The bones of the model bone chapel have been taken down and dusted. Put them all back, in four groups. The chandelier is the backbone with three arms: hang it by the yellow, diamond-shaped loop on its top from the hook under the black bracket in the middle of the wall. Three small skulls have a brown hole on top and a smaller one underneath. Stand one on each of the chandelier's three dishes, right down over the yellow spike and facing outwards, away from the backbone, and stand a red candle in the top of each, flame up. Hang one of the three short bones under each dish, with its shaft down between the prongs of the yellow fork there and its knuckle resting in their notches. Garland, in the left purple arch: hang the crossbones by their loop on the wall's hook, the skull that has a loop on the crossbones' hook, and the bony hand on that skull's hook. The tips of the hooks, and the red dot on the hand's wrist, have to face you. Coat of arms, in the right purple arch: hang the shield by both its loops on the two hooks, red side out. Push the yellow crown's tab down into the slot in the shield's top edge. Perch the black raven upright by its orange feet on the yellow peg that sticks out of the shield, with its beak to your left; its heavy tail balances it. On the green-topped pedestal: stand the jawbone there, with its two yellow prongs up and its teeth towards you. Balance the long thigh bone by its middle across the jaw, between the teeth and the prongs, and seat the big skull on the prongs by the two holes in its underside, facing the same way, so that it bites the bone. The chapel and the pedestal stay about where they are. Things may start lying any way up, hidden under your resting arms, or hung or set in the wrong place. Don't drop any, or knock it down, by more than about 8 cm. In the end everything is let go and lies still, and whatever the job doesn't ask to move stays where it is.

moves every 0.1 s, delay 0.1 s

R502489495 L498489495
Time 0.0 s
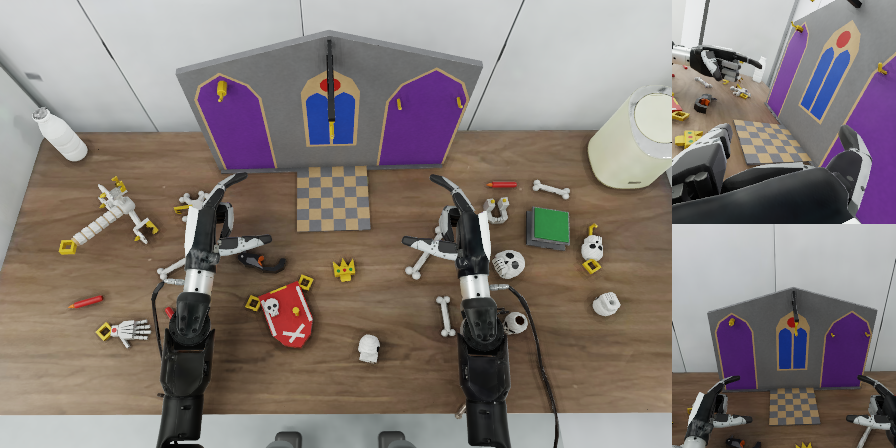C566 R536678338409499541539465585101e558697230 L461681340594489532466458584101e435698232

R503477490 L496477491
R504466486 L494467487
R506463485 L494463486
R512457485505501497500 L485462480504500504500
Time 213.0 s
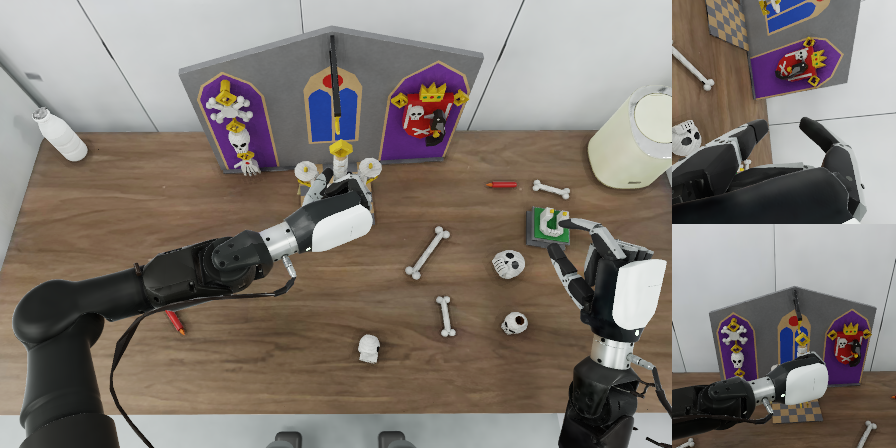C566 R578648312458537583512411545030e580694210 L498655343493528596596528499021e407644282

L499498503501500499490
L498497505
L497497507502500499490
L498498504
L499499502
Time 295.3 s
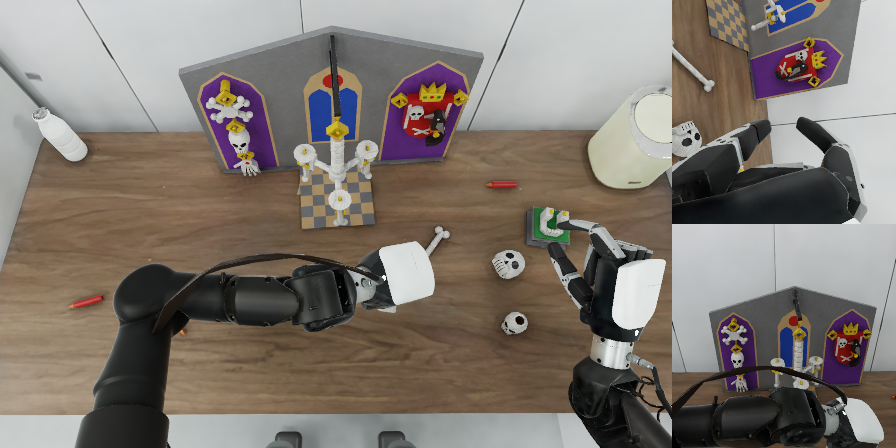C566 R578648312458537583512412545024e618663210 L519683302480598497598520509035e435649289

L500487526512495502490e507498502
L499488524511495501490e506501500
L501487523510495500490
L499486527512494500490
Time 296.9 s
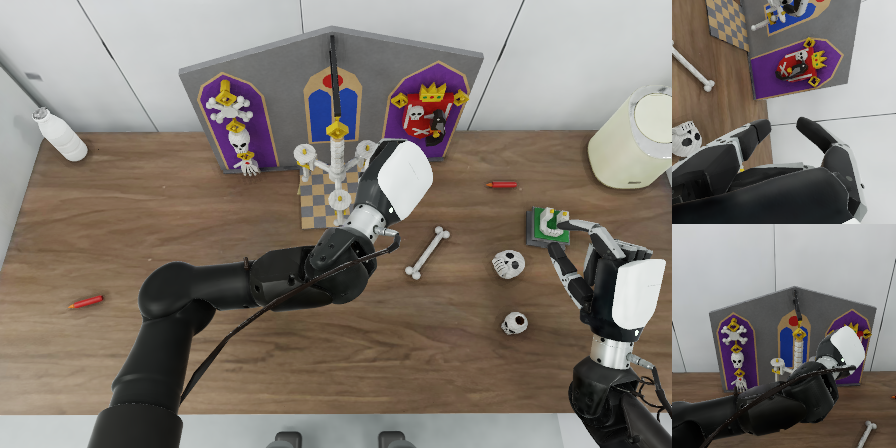C566 R578648312458537583512412545024e618663210 L513655348468573560586496551035e444650289

L497478527517492503490e519516493
L498484524515492502490
L497499520512492504490
L497506517510493505490
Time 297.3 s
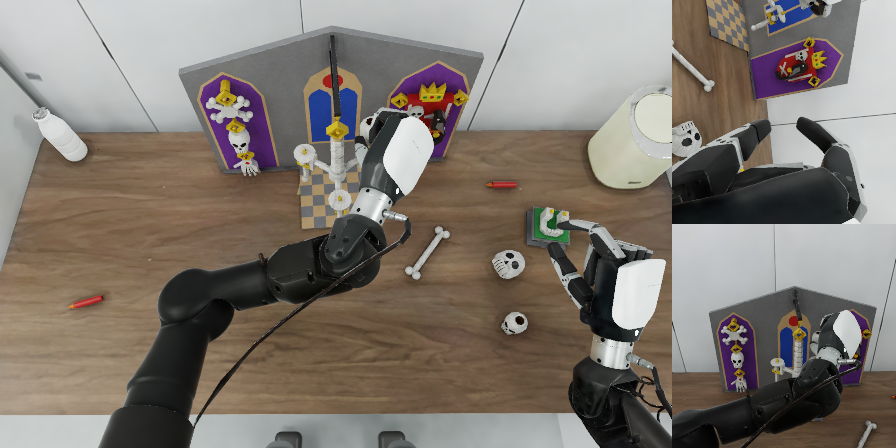C566 R578648312458537583512412545024e618663210 L511646358457555572580486558035e449654288

L500509509506496504490e514518490
L501511503e511522488
L502516500
L502514499
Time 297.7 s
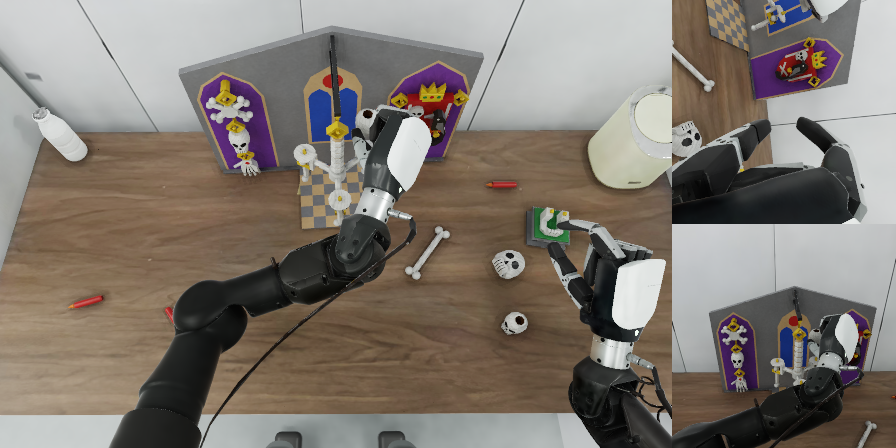C566 R578648312458537583512412545024e618663210 L510649361453549573578485560035e453658285

L501511500
L502508500e506513492
L503508499e507514490
L502512499
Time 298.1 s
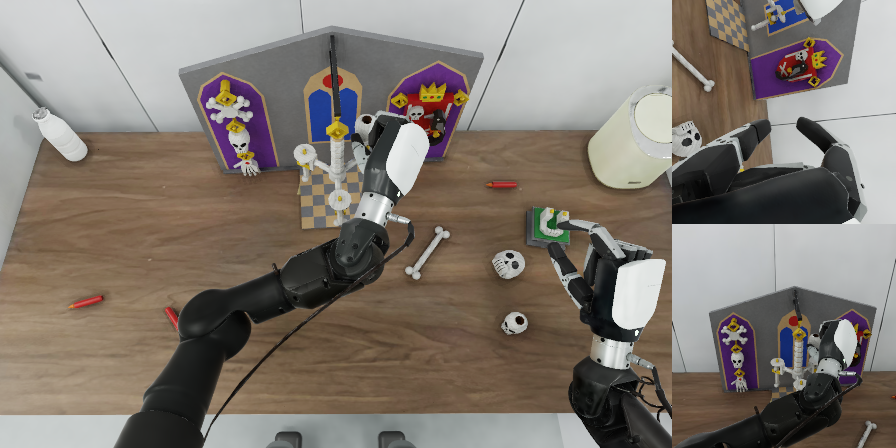C566 R578648312458537583512412545024e618663210 L510652361453548574578485560035e453662283

L501508499
L501503500
hold
L502499500
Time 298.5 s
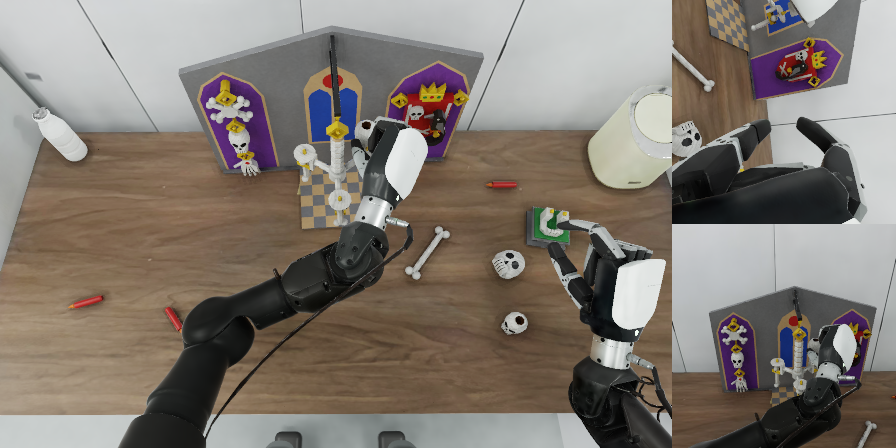C566 R578648312458537583512412545024e618663210 L510654361453550573578486561035e454664282

L502498500
L502498500
L502499500
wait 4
L502501499500499499490
L504503498501498499490
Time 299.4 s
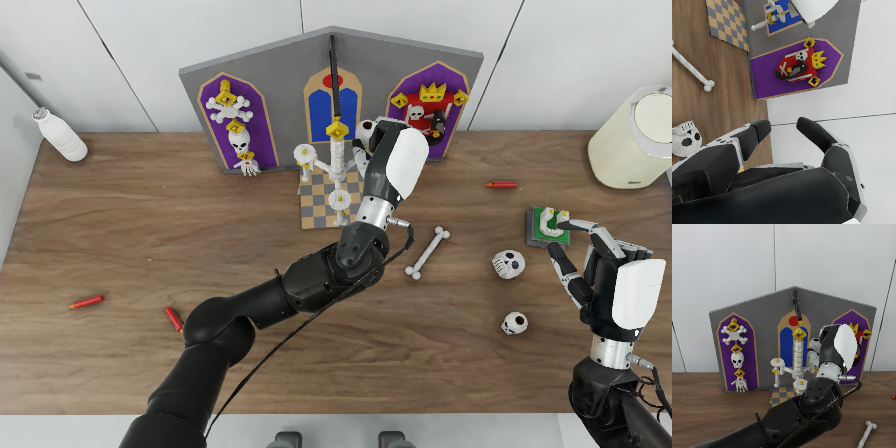C566 R578648312458537583512412545024e618663210 L511654361453550573578485561035e455664282

L503502498
L501503499
L499503500
L498502500
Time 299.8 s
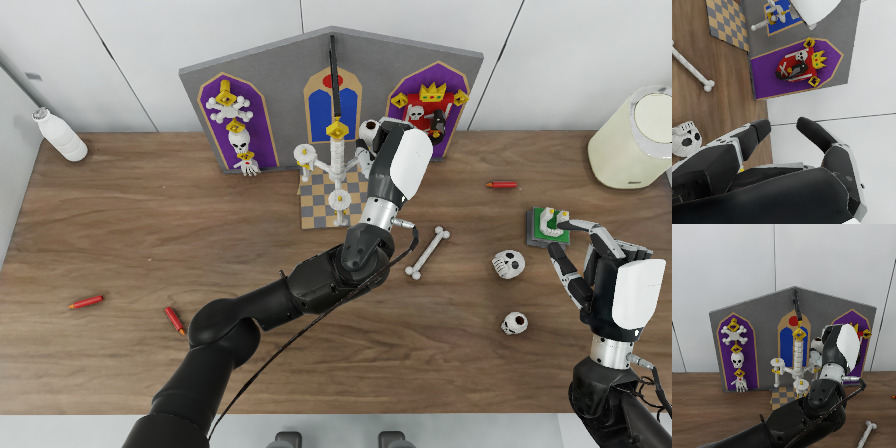C566 R578648312458537583512412545024e618663210 L512654360453549573578484561035e456664281

hold
hold
hold
hold
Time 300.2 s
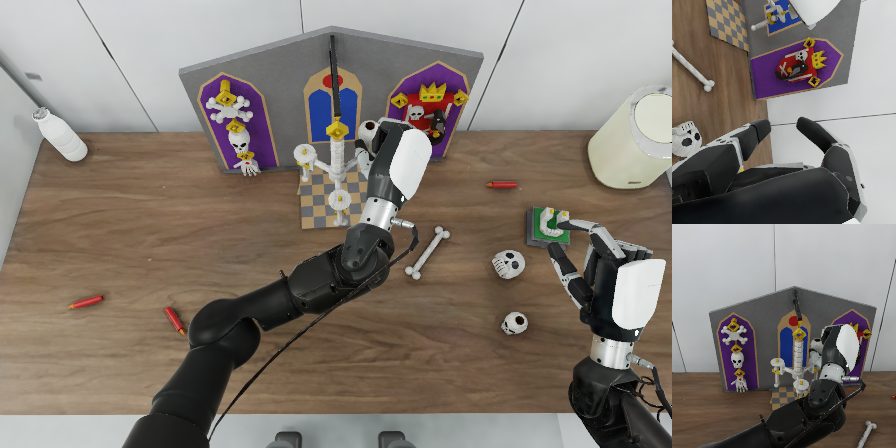C566 R578648312458537583512412545024e618663210 L512655360452549573577484561035e456665281

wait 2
L500505500
L501510500
L501510500
L502509500
L502507499e505512490
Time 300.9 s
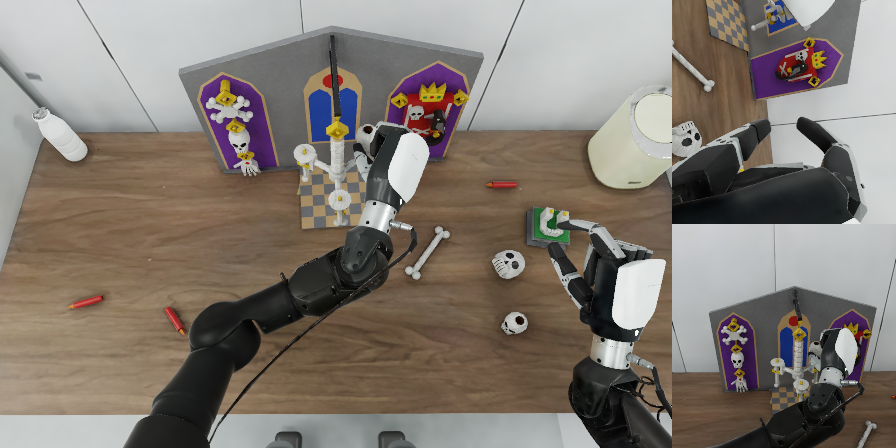C566 R578648312458537583512412545024e618663210 L511658360452550572577484562035e457666280

L502508499e506514489
L502510499
L499508498497501503490
L497504496497501506490
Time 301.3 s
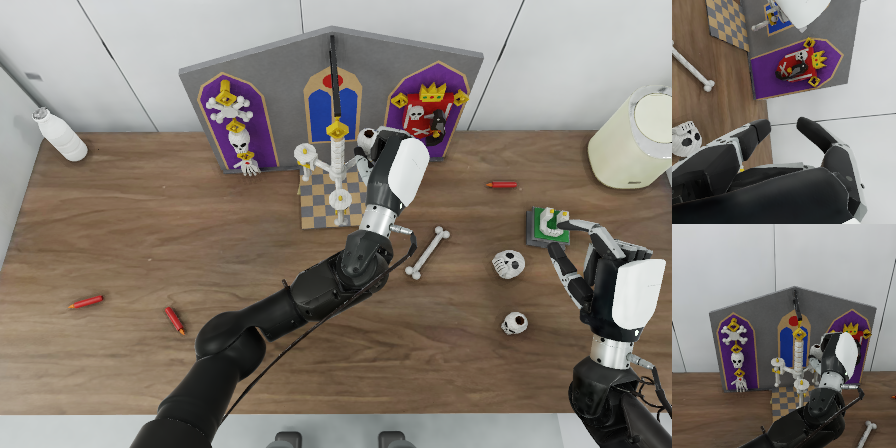C566 R578648312458537583512412545024e618663210 L512660360451549572577485562035e458669278

L498501497498501504490
hold
hold
hold
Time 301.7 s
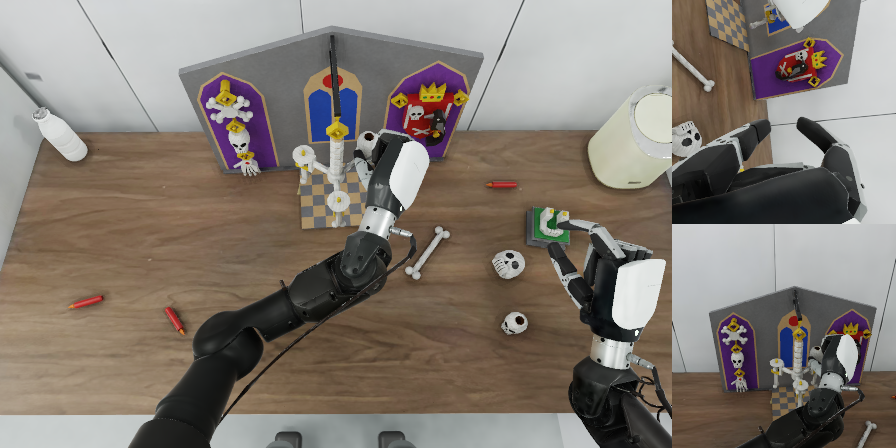C566 R578648312458537583512412545024e618663210 L511660359450549572578489561035e457669278

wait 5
R508506499499501494529 L500501500499500500528
R515513497497502488529 L500500500500500500528
R521518495496502483516 L502491496500500500521
R525521494495503480505e509483482 L504481493500500500506
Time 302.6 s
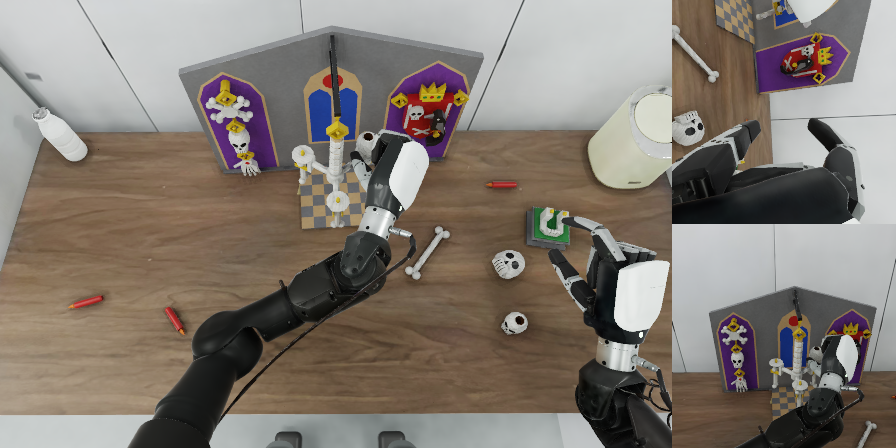C566 R581651311464543583501412547048e620659208 L511660359450549571578490562048e457668278

R526521494494503480500e507485482 L507472489
R527521494494503481500 L509467487
R524519494495503483500 L508479477498502496500
R520516495495502484500 L506492467495503493500
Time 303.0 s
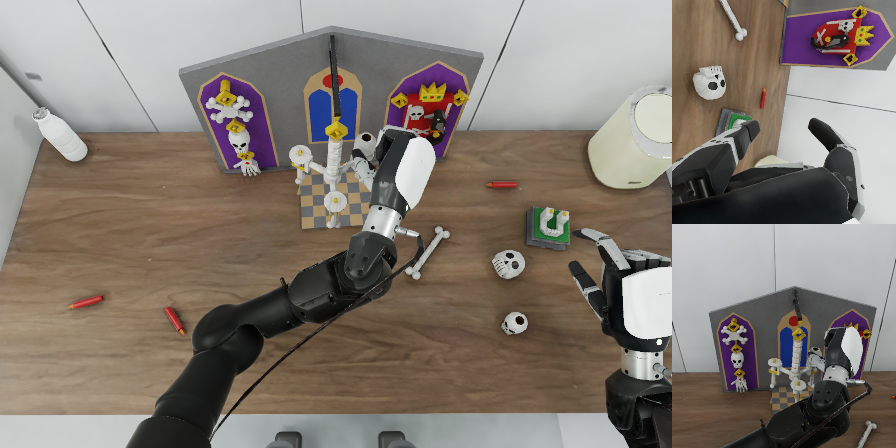C566 R589658309479555581481417552048e623654203 L512651354450550570578491562048e457667279

R517514495496502486500e500496489 L506500463494503492500
R517514496496502486500e498500488 L501505462492503492500
R518514495496502488500 L497505461491503491500
R518514496496502488500 L494503462492502490500
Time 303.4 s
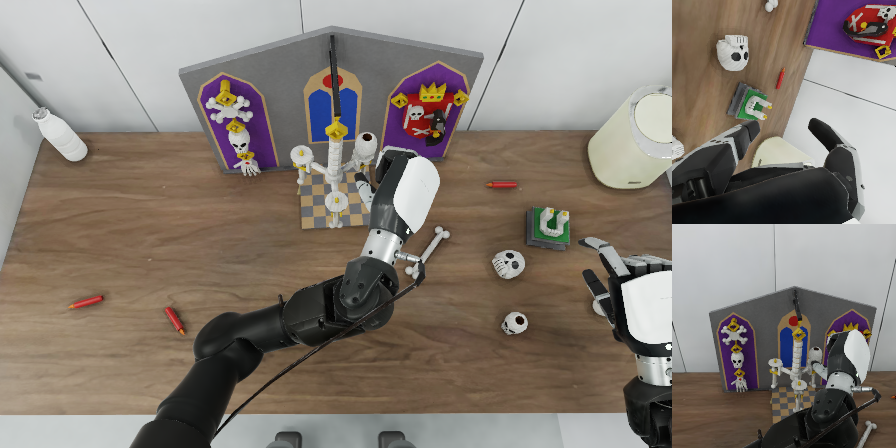C566 R595662308491561578467424556048e624651200 L512652340457562566579490560048e457671276

R517515495496502486500e500497492 L495496463494505489500
R518516495496502485500e498500491 L498490462495509488500
R517513496497502489500 L498487470498508489500e498512489
R518514496497503488500 L493482474500508489500e494510491
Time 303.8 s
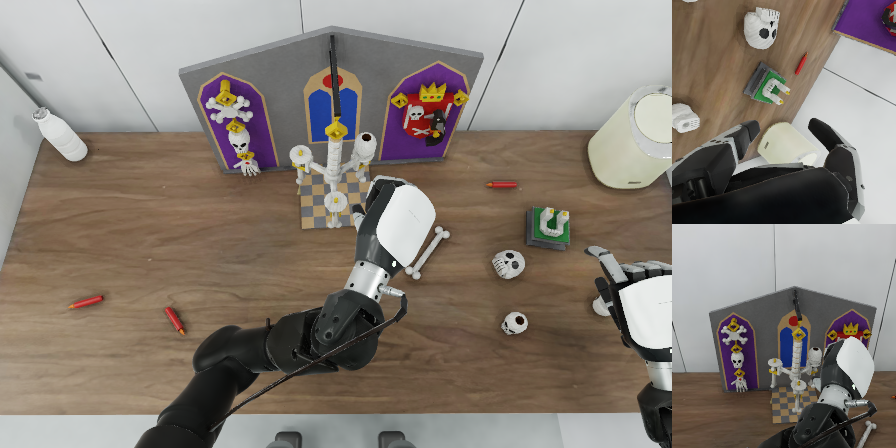C566 R600667306503565576455433559048e624649197 L512649326473571565582482554048e456675272

R518515496496502486500 L489480474500508487500
R517513496496502488500e498502493 L488480478501507489500
R518514496496502487500e496506492 L480480483501505488500
R519514495497503488500 L474479484501504487500
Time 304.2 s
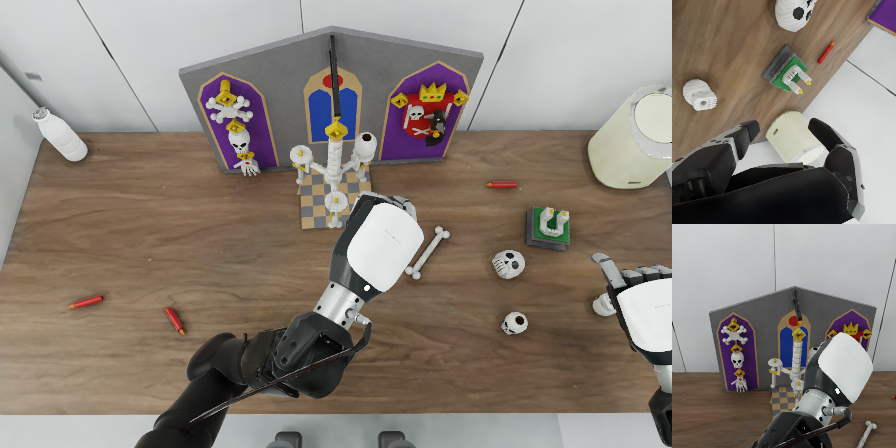C566 R605671305516566573444445562048e624648196 L508643318491574566585471545048e452678271

R518513496497503489500 L472479487502502487500
R519514495497503487500 L468487496499500486500
R521516495496503484500e498502495 L463497503494498484500
R517513496496502488500e496506494 L468500507495496488500
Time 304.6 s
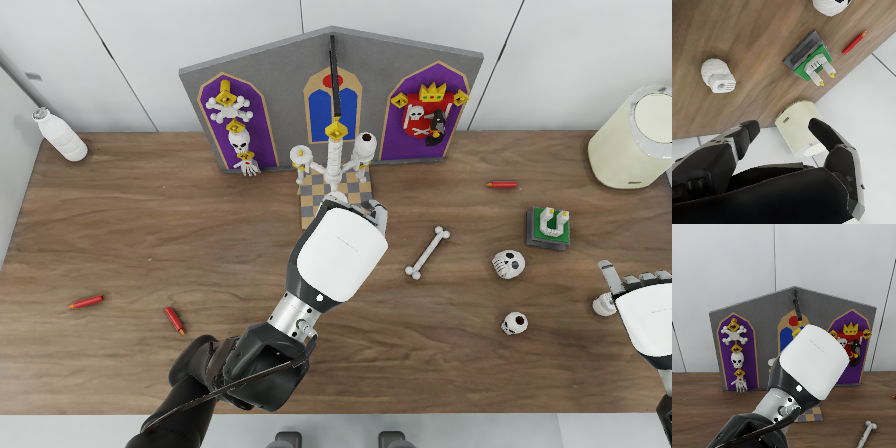C566 R611676303531564570437458565048e624648194 L497639315506577564579457544048e445679269

R516513496497503490500 L468502508495496490500
R518512496498503488500 L467506508493497489500
R518513495497503488500 L463505510494495489500
R518513495496502488500 L460506509495495489500
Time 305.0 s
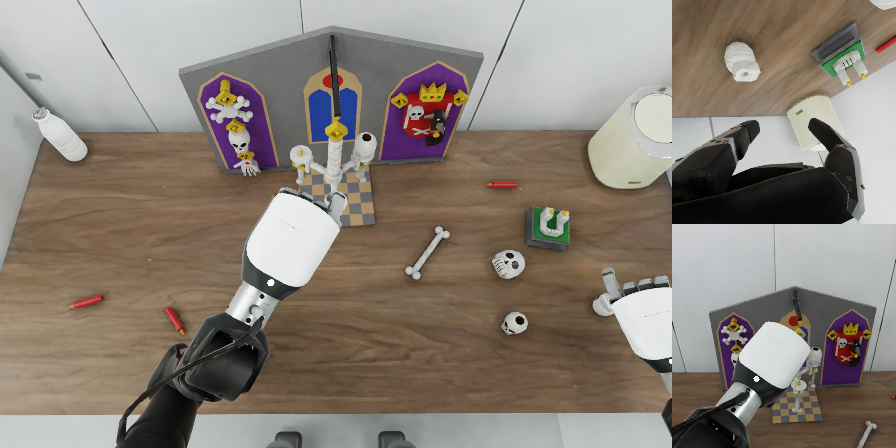C566 R617680302542560568434470568048e623649193 L486640318515581557570451551048e435681266

R518513495496502488500e497505496 L460507506495496489500
R519514494496503488500e495508495 L457509505494494489500e472509478
R518514494496503489500 L456510502495494491500e473510475
R517512495496503489500 L458511498496496492500
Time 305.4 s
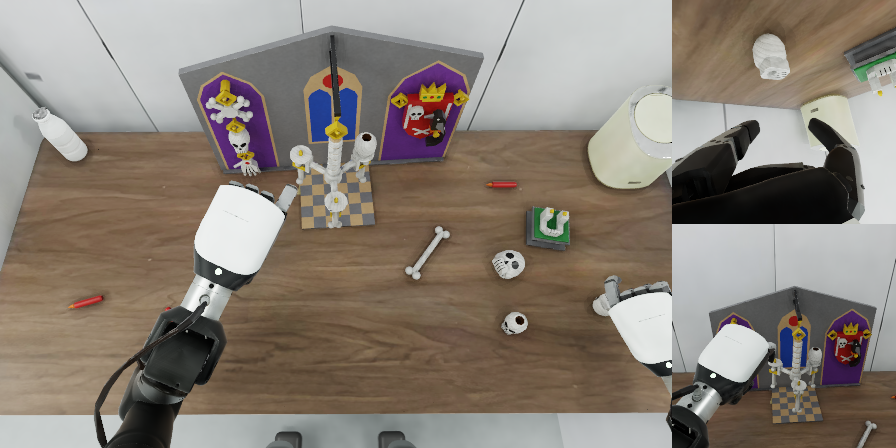C566 R622685300553556564431485571048e622650192 L473643319524582552562446557048e425684259

R516512495497502489500 L458512496496496492500
R514510496497502491500e497506498 L459516492496496494500
R511510496497501493500e496507497 L462520489495496496500
R509509496497501494500 L464522487494497497500e478508460
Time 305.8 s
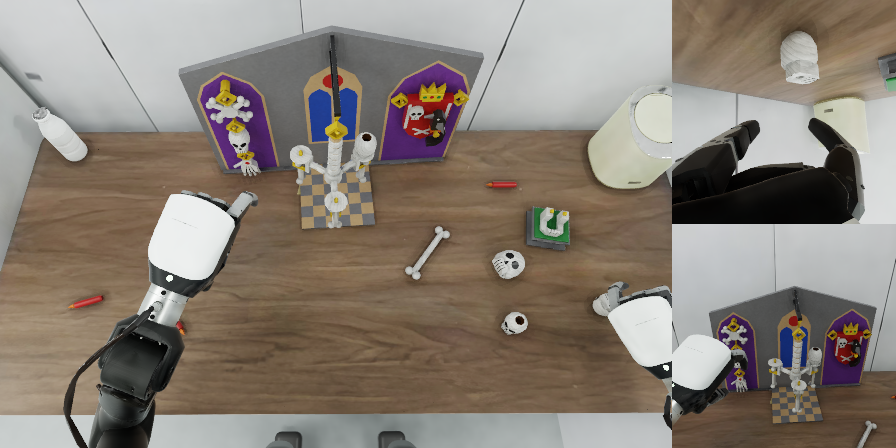C566 R626689299561551561431497572048e622651192 L459648316530583548556444561049e414686247

R507505498499501496500 L469527487492499498500e481507461
R504503499 L473530487491499498500
R502502499 L475534488490500498500
L478527492493501492500
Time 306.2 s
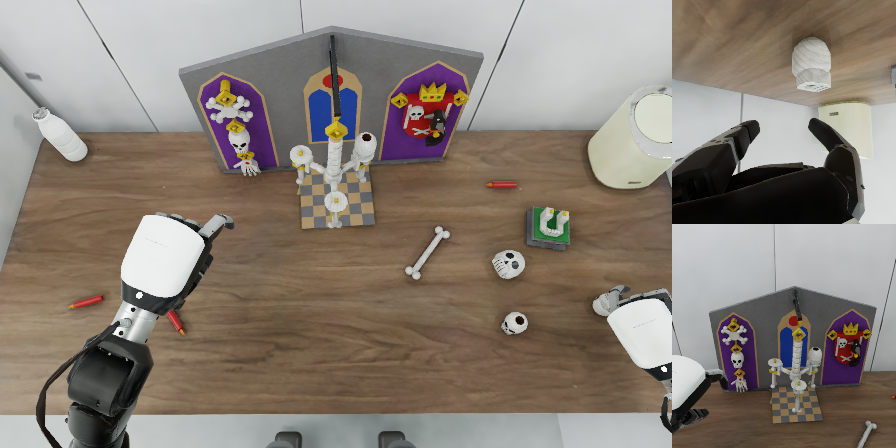C566 R628690299563550560431500572048e621652191 L451658311535586538555448566049e407688234

L480519496497501487500
Re496506498 L481504502502498484500
Re496506498 L482495505506497483500
L481488506509495483500
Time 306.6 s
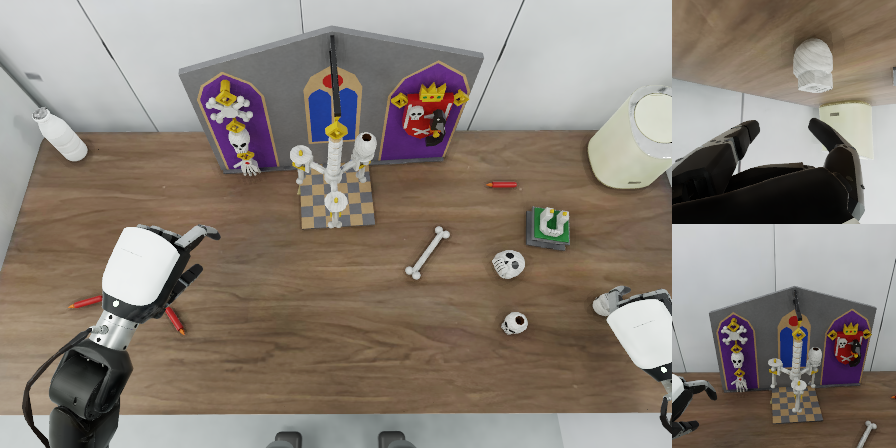C566 R628691298563550560431500573048e621652191 L445659311551576540545437563049e406690223

L480487506509494482500
L476490505508493482500
L473491505508492483500
L468495503508490484500
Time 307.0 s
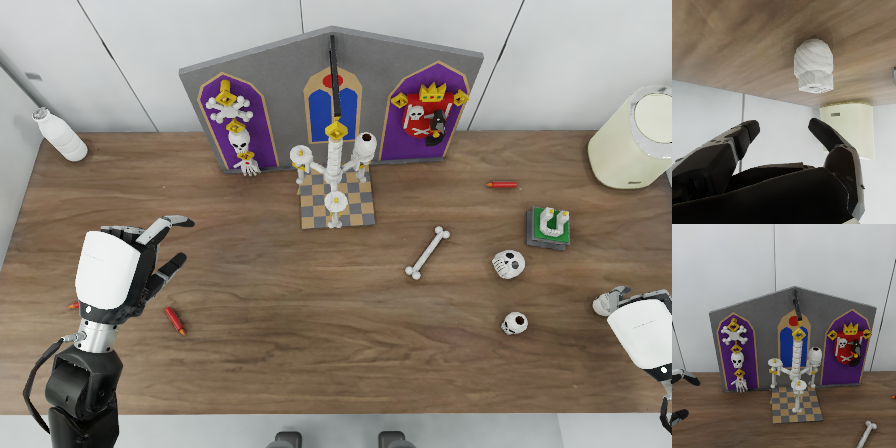C566 R628690298563549560431500573048e621653191 L438653313563557553524421556049e411693218

L467497502508489485500
L477501501505492490500
L480503499503493493500
L481501498504493493500
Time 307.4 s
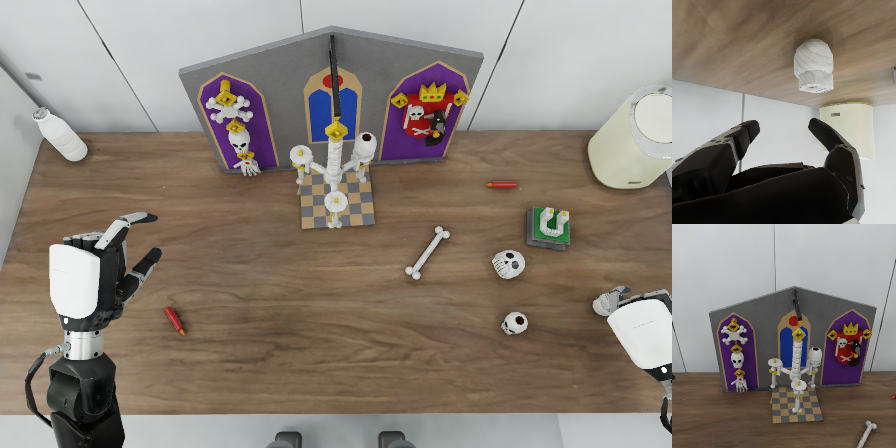C566 R628691298563550560431500573048e621653191 L429652313564543564507414551049e417696214

L480501498504493493500
L483503499503494494500e502501492
L489502500502496496500e497499493
L492504499500497498500
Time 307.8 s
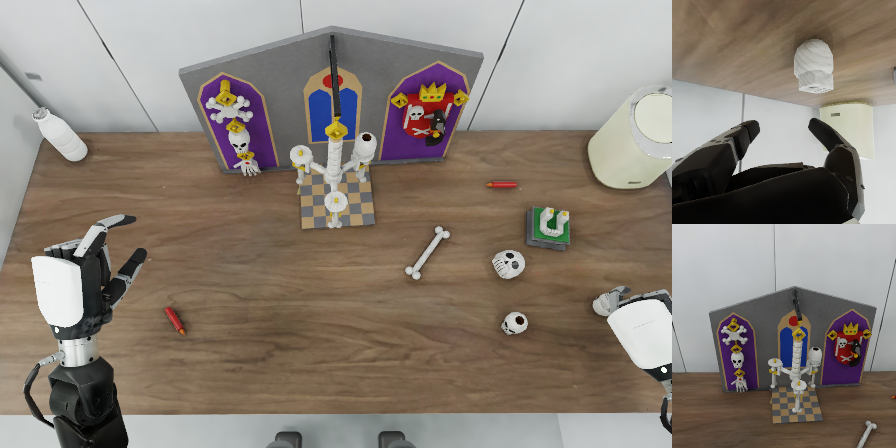C566 R628691298563550560431500573048e621653191 L423652313562535571496412547049e419697212

L492503499500497498500
L490502499501497498500
L490502499502497498500
L490503499502496498500
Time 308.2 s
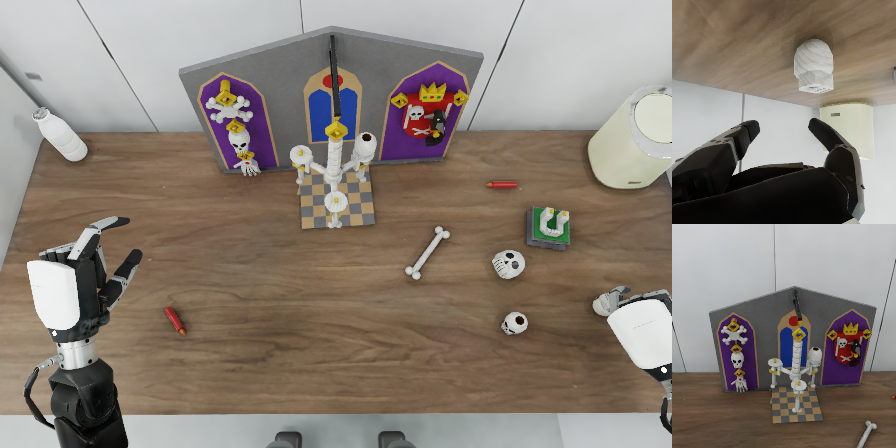C566 R628691298563550560431500573048e621653191 L420652312560533573494411546049e419697210

L490503498501496498500
L493502499500497498500e499499495
L496502500
hold
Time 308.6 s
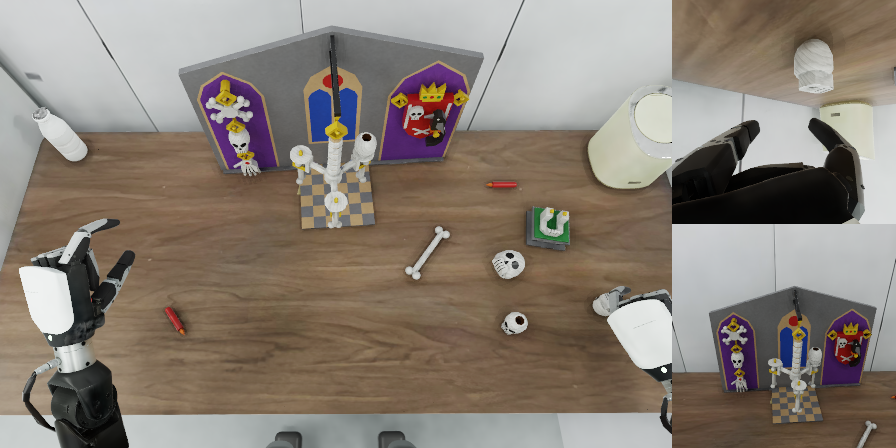C566 R628691298563550560431500573048e621653191 L418653312558531575490411544049e420697209

hold
hold
hold
R485503501
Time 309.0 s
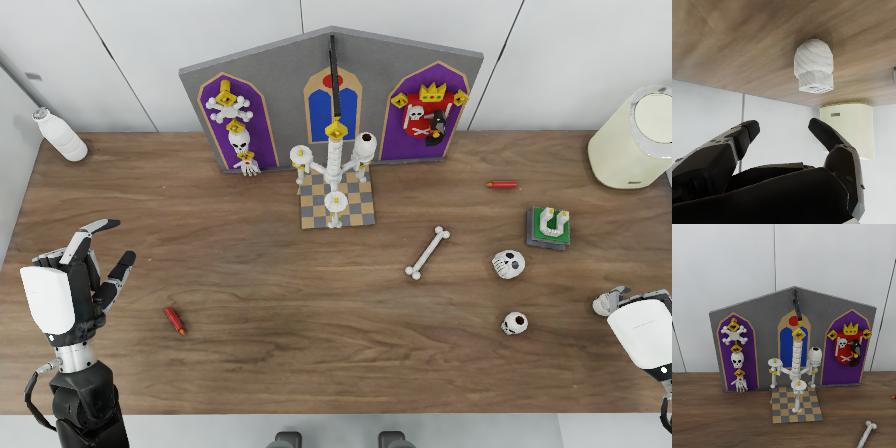C566 R628691298563550560431500573048e620654191 L418653312558531575490411544049e420697209

R471507502
R473504502
R479511503
R487517504
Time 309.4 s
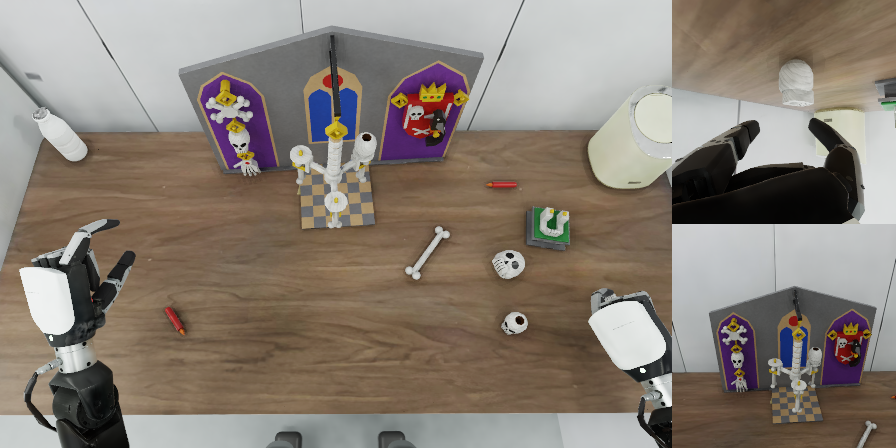C566 R621694298564549559431501573048e618657190 L418653312558531575490411544049e420697209

R491513504
R497515503e490516503
R503512504e491515504
R504513504
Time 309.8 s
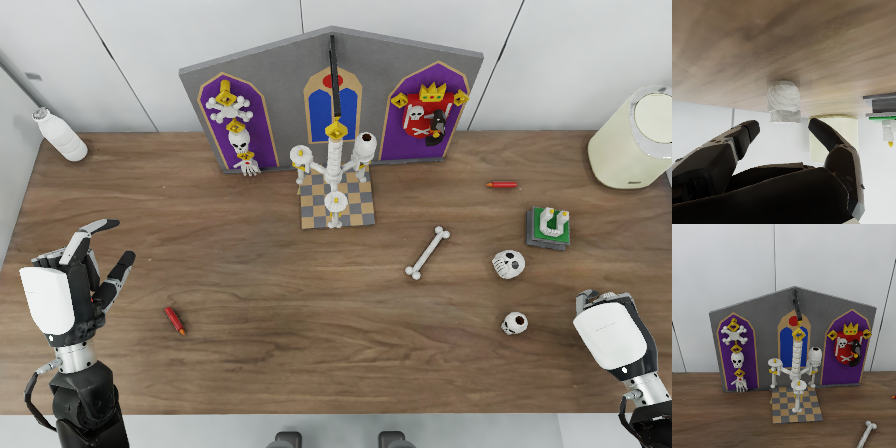C566 R619700299563550560431501572048e616662191 L418653312558531575490411544049e420697209

R504508504
R503506504
R502506504
R502506503
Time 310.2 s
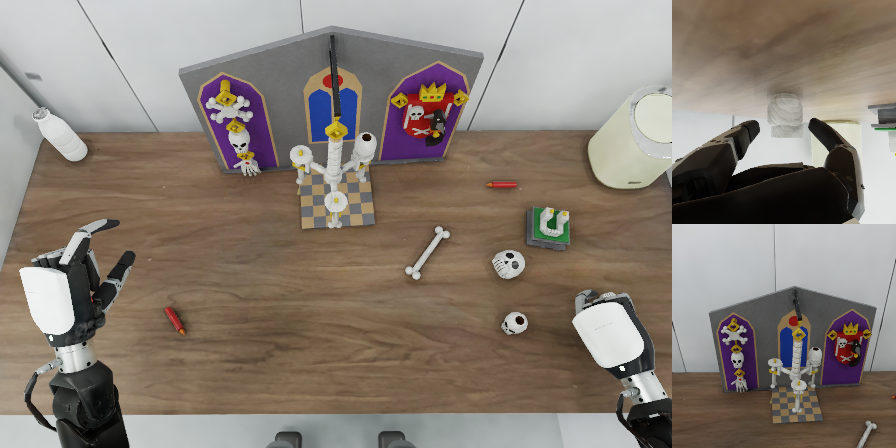C566 R621703300564550559432501573048e614665193 L418653312558531575490411544049e420697209

R502507503
R502507503
R501504502
R500501502
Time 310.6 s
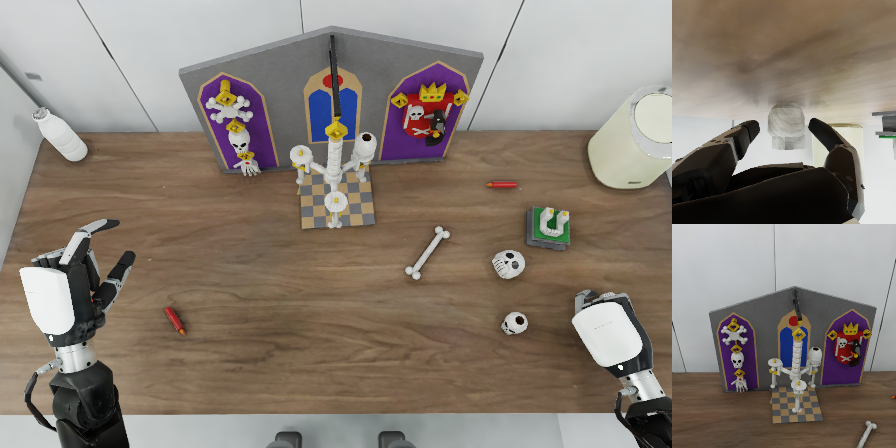C566 R622705301564550559432501573048e613666194 L418653312558531575490411544049e420697209

hold
hold
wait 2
R500500501501500500460
R500500500501500500460
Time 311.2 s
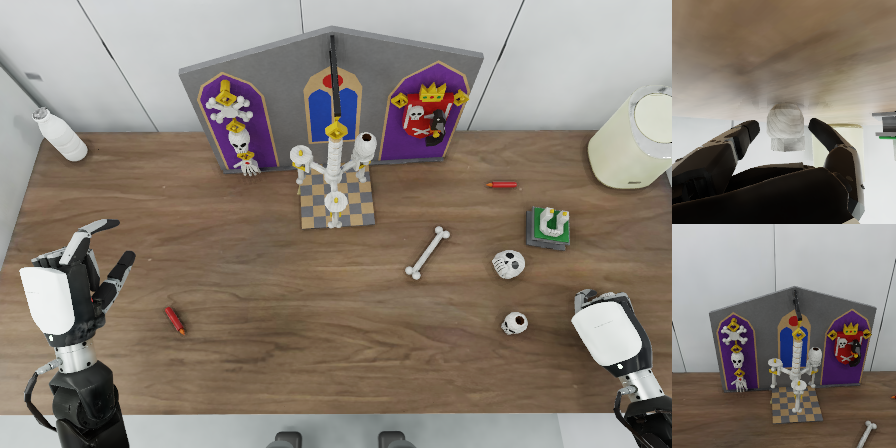C566 R622705301564549560432500573035e613666194 L418653312558531575490411544049e420697209

R500500500500500500469
R500500500500500500471
R500500500500500500471
R500500500500500500471
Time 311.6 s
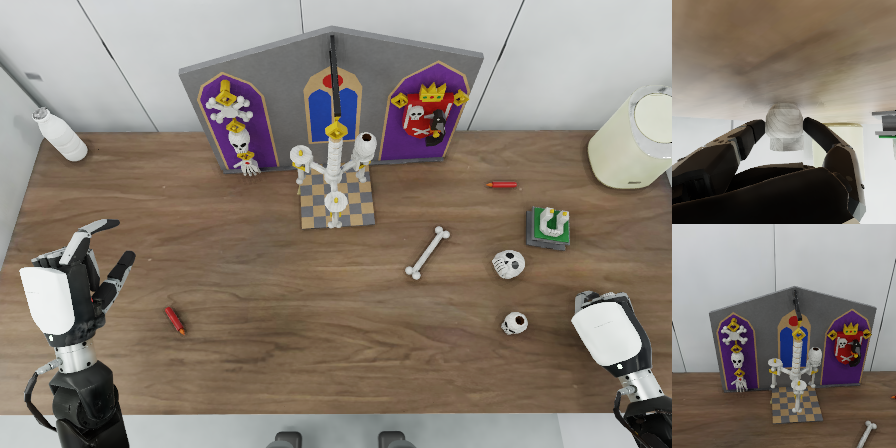C566 R622705301564549560432500573035e613666194 L418653312558531575490411544049e420697209

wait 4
R500488499 L514505499501504503500
R501476498500500501490 L528510499502507506500
R500478499 L525510499502506505500
R495482503498500504490 L526510500501506504500
R486486506495501509490 L531512500502507505500e492497495
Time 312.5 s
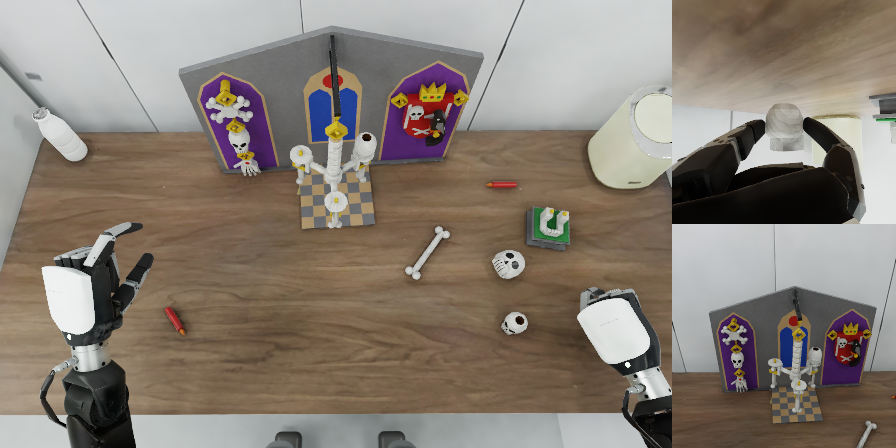C566 R621700301562552558432499574035e616663194 L426656312561534572500409542049e420697208

R482484508496499509490 L534512500502508506500e488496496
R479486508496498509490 L536515499501509507500
R477490508494499511490 L536514500501509507500
R477493507494499510490 L535512499502509506500e490496503
